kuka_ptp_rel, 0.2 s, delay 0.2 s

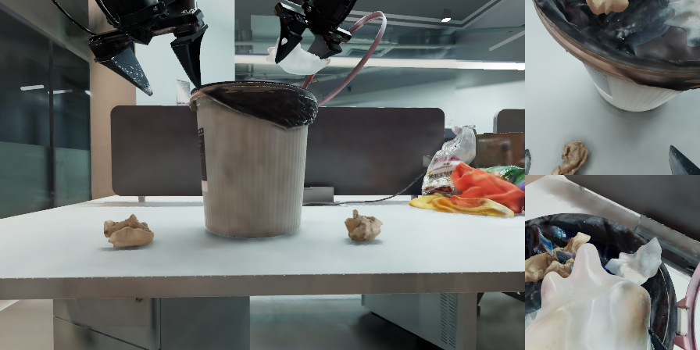R joints 23 109 118 -39 -11 -7, 502 -50 324, 68 50 -53, 59 -81 -1, 55. L joints -26 85 81 -40 -4 -3, 389 142 248, 66 -24 -72, -33 -94 0, 86. Camera -33 -7 122, 100 2 -2, 2 -100 0

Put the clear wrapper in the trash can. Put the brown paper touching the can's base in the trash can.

R: PTP_REL {A1 0.00, A2 4.64, A3 3.22, A4 1.53, A5 -0.64, A6 -0.30}
R: GRIP(15.0)
L: PTP_REL {A1 1.13, A2 -3.31, A3 -7.98, A4 4.52, A5 0.87, A6 0.69}
L: GRIP(87.8)
